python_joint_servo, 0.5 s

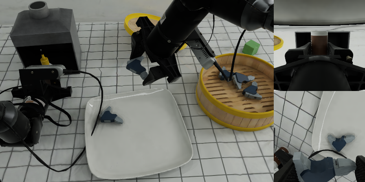R joints 34 123 -117 14 64 94, 406 48 154, 19 42 -89, -84 -41 -37, 57. L joints -2 126 -48 1 -61 -1, 505 297 39, 97 -1 -25, 1 100 0, 35. Camera -4 67 527, 68 -1 -74, -3 -100 -1
right.servo_j([0.590, 2.154, -2.044, 0.252, 1.109, 1.637])
right.gripper.move(0.057)
left.servo_j([-0.028, 2.201, -0.841, 0.018, -1.057, -0.016])
left.gripper.move(0.035)

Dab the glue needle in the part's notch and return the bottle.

right.servo_j([0.562, 2.154, -2.006, 0.289, 1.145, 1.996])
right.gripper.move(0.042)
left.servo_j([-0.026, 2.227, -0.858, 0.001, -1.099, -0.012])
left.gripper.move(0.018)
